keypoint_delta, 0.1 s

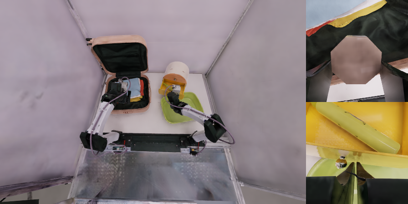R 175 824 519, 14 42 90, 99 -1 -15, 0. L -225 768 453, 12 78 61, 98 -2 -17, 66. Camera 969, 0 87 49, 100 0 0

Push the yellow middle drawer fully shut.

R511497541505488504505487504 L500500500485501503516500497
